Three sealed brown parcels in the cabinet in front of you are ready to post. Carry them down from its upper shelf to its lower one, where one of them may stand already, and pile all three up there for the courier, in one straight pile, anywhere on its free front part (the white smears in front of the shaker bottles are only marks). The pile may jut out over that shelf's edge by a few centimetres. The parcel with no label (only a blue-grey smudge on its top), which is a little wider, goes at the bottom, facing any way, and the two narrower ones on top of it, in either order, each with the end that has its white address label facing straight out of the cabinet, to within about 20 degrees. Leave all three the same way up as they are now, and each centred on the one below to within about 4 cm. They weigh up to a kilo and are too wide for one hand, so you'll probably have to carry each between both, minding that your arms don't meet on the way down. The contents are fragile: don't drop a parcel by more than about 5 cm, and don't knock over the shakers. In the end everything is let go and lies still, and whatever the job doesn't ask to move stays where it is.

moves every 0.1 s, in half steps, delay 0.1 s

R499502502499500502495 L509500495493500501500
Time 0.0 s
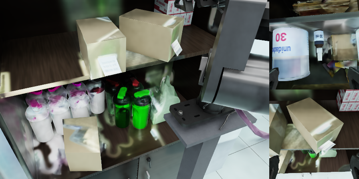C538 R539545398464554576591501542090 L325544303465554576408496461090

R497504501499500502495 L519498494487498505500
R496510503496498503488 L542496487472498507500
R493514505496498505491 L561490485461498512500
R492516507495498506486 L579486485453500515500
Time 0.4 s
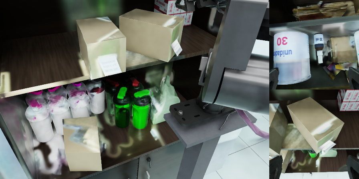C538 R539546398463555575591502542077 L329544301462560570409489460090

R492516507495498506490 L591494487449502513500
R498510508497500505495 L570504489462502506500
R498508508497500505490 L571510492464506505500
R496508509497500505490 L576514495462508504500
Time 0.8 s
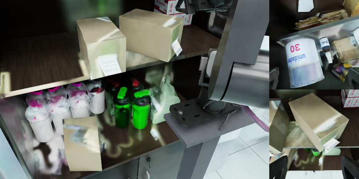C538 R538548398461556573590506543063 L340541300457570556410474464090

R494508508497498505495 L574512498467510504500
R492508507497498505490 L581506502466514510500
R494510508497498505490 L583510503466516510500
R492508507497498505495 L575514505470516507500
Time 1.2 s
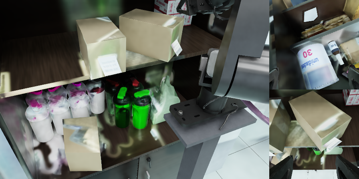C538 R537550399460557571589508544048 L352542301456576547410465474090

R492510507496500507490 L578510509470522512500
R492510507496498507490 L580512510469526514500
R495508506499500506494 L564512506477522511500
R494510508497500505490 L560510509480526515500
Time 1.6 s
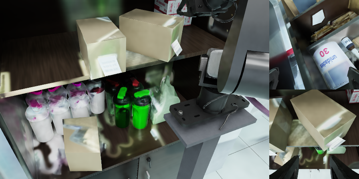C538 R536552399458558569589512544039 L365542304455578543411454492090

R490510506496498507490 L558508513481530517500
R488512507496498507485 L562510524481540520500
R489514508496498507490 L561504525487544522500
R489514508496498507486 L553504524489544522495
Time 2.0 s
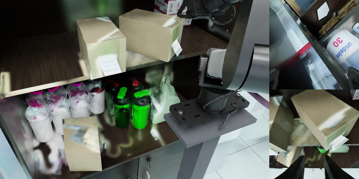C538 R535554400455559567588515545020 L374543308456577547417446511090

R491512509496498507491 L549504526491546522495
R489512508496498507485 L550500531496548522500
R486512506496498509490 L546500529498548523500
R484512506496496509500 L544498528500546522500
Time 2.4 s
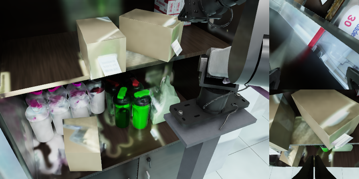C538 R534557400453560565587519545000 L382544313462574556427439532086

R485510508496496509500 L545496531503548521500
R485510508496498509500 L545494531506548521500
R483510507496496509500 L541492531507548521500
R483510507498496508500 L542490532510550520500
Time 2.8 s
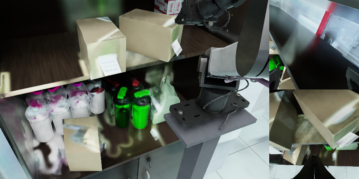C538 R532560401450561562586523546000 L390545317473572564442435548086

R485510508498496508500 L546488534513552520500
R483510507497496510500 L549488533515552519500
R481508506497496510500 L551488532515552519500
R479508507497496510500 L553488528516552517500
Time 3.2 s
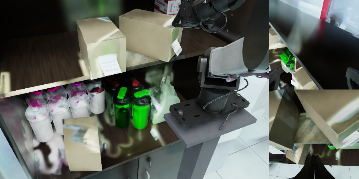C538 R530562401448562559585527546000 L398545321488568572460430559086

R477506507497496510500 L554488526515552514500
R479506507496496509500 L551490523516550512500
R480506508496496509500 L555492520515552510500
R482508509496496509500 L560496518516554508500
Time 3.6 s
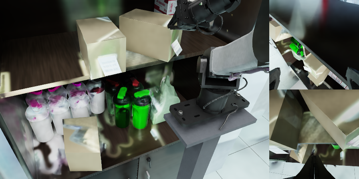C538 R527564402445562556583531547000 L407546323507566575479427566086

R480508508497496510500 L564498515514554507500
R479506507497496510500 L565502512513554504500
R475504506499496511500 L564502509513552504500
R474502507499496511500 L562508506511552501500
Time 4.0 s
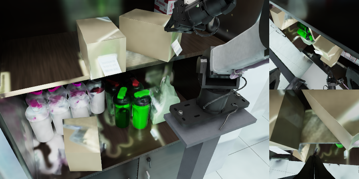C538 R525566402443563553581535547000 L417549324528565571498427568086

R474502507497496510500 L564512505509552500500
R475502510497496510500 L564522500503552499500
R475502510497496510500 L568528498498552499500
R475500510499496511500 L565536494496550500500
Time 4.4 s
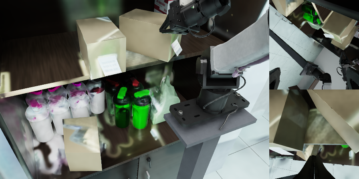C538 R521568403439562549579539548000 L427554322547567558516429569086

R473500509499496511500 L562540492493548501500
R472498511499496511500 L558546490491546505500
R472496513499496511500 L556550490490544506500
R472496513499496511500 L555556491490544511500
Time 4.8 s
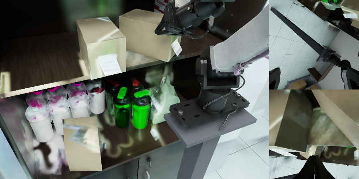C538 R517570404436562546577543548000 L437563318559573535536438569086

R472494513499498511500 L551560496492540516500
R472492511501498512500 L548564512497536521500
R474492512500498509500 L543566525502532523500
R481494511501498507500 L533552534506522519500
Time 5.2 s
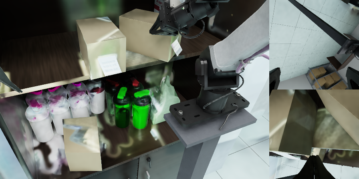C538 R514570405434561544574546549000 L445575316556582512557451566086

R481496511501498507500 L531550546514518518500
R483492512503500508500 L532552553518518518500
R481492511501498507500 L535558557519518520500
R481494511501498507500 L535562561519516520500
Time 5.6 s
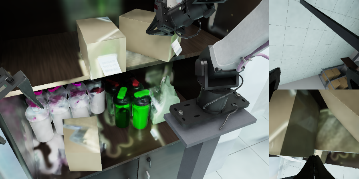C538 R511570406432560542573548549000 L449586319546589504569461560086

R480496510499498506500 L533558569523512518500
R480492510501500507500 L536556577525512517500
R484488510504500506500 L531530569526508510500
R486490511504500506500 L532530571527508509500
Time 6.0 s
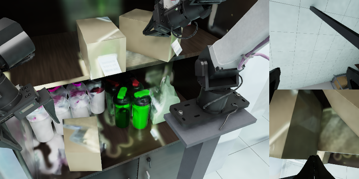C538 R509571406430559540571551548000 L452598325535593504577469555086

R488494512502500505500 L532538571527508509500
R483496512499500506500 L531556573525508512500
R486494511 L526542561522506509500
R486492511 L526538566524506505500
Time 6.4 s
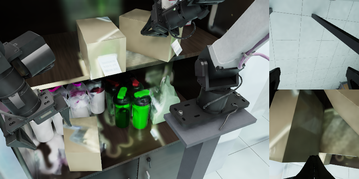C538 R507572407429559539570553547000 L455608332529595508581471551086

R486492511502500505500 L528542571526506506500
R483494512500500504500 L528558576527506509500
R486496511 L523544562523504507500
R486494511500502504500 L522542564526504506500
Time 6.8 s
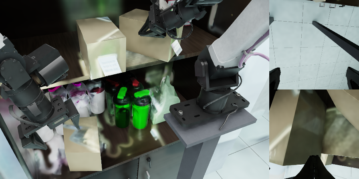C538 R505573407429559537570555546000 L456617338525596513583472548086

R487492514 L523544571527502504500
R487494514502502505500 L521558575528502507500
R489494513 L515544561523502507500
R490494511501502503500 L512542566526502506500
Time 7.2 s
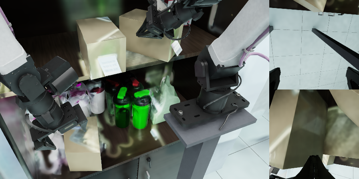C538 R504574408428559537569556545000 L458626345521596520584472546086

R488496510500500504500 L513544573530500503500
R487498509 L511558579531498504500
R488496510 L507544563527500504500
R487494509501500503500 L503540572530496503500
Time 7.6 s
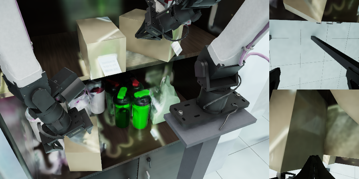C538 R503575408428560535569558544000 L459636352519594528585470543086

R488496510500502504500 L499538584532494502500
R488500510 L496552591534492503500
R490496511501502503500 L493538570530494503500
R491496509 L489534573532494502500
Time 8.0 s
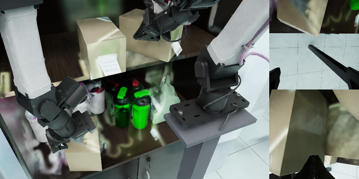C538 R502576408428560534569559542000 L459645361517591538584466542086

R490498506499502502500 L487532581537492502500
R489500508 L481544593539488501500
R491500509 L483530572532490502500
R493500510499502502500 L477524571535488501500
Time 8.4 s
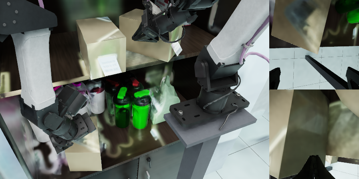C538 R501578408428561533569560541000 L456653370515586550582462542086

R492502507498502504500 L474524576539486501500
R492502507 L470530581542486500500
R490504506498502504500 L454532576543482503500
R489506504496502503500 L446526574547480503500
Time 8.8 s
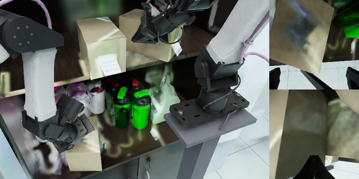C538 R500579408428561533569561539000 L452660378511578562580456541086

R490506502 L454514567544482501500
R492506503 L455512560537486502500
R494504504499502502500 L459506553530490501500
R496506505 L464506551526492502500
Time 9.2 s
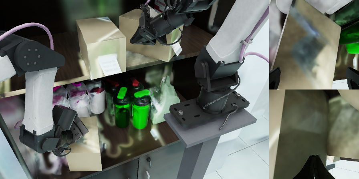C538 R499580408428561531569562537000 L445666385507568573576449540086

R496508503497502501500 L466508539521492503500
R496506503 L474506525516496503500
R497504501 L479504521512498503500
R497502501 L480506519510498503500
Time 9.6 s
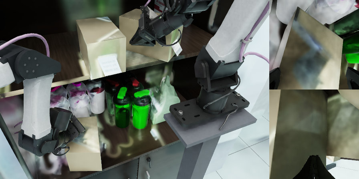C538 R499581408428562531569563535000 L442668389505563577575447539086

R497502501 L481506520507498504500
R497504501500500500500 L485508517507500504500
R496504500 L487510514505502503500
R496504500 L487512509
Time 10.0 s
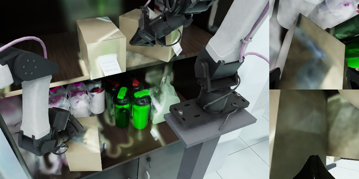C538 R499582408428562530569563535000 L440669392503562578575447539086

R497502501500502500500 L485514508
L490508506
L493504505
L496500503
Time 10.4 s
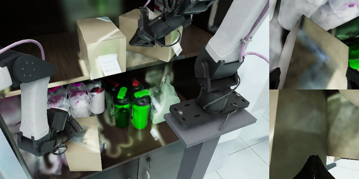C538 R499582408428562531569563535000 L438671392504562578575447539086

L496500503
L496500503
L496500503
L496500503
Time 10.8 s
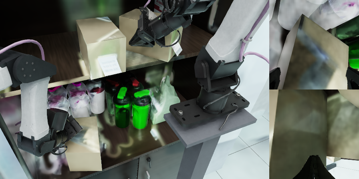C538 R499582408428562531570563535000 L438671393504562578576447538086

L496500503
L498498504
L499496502
hold
